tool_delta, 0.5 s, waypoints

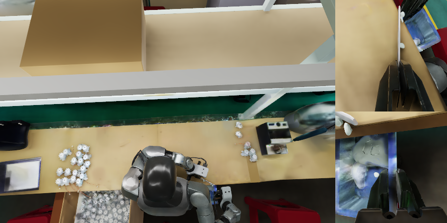R 266 1189 -72, -29 81 52, 95 29 7, 8. L 168 1129 9, 52 73 -44, -42 -23 -88, 2. Camera 1141, -1 94 33, 100 1 0

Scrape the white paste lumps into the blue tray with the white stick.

R501501500500500500492 L501503500497498506498
